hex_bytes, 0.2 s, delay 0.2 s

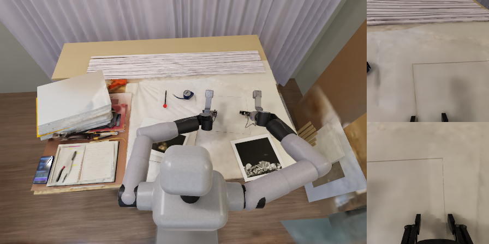R 393 1065 709, -5 77 63, 99 12 -7, 47. L 168 1066 724, 22 68 70, 97 -12 -19, 46. Camera 1083, 0 86 52, 100 1 0

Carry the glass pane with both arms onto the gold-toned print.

8007DC806800800800558808822800800800800567
